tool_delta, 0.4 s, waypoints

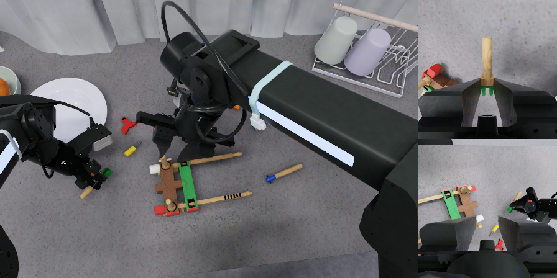R -64 536 187, -44 86 -27, -90 -44 8, 33. L -240 689 190, 38 92 -6, -70 33 63, 17. Camera 756, 1 92 38, 100 -1 0

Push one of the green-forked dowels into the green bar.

R501501501499501499499 L484474501513495448483
